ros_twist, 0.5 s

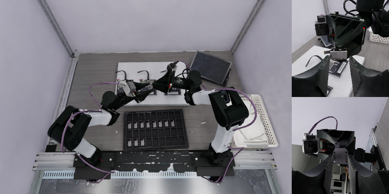R 317 -9 236, 16 98 10, 8 9 -99, 24. L 303 17 238, 44 -86 25, -88 -47 -9, 34. Camera -168 15 963, 50 2 -87, 0 -100 -2

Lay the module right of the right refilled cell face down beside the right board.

right_twist: {linear: {x: -0.001, y: -0.004, z: -0.001}, angular: {x: 0.00, y: 0.00, z: 0.00}}
right_gripper: {position: 0.015}
left_twist: {linear: {x: -0.018, y: 0.031, z: 0.001}, angular: {x: -0.01, y: 0.00, z: 0.00}}
left_gripper: {position: 0.033}
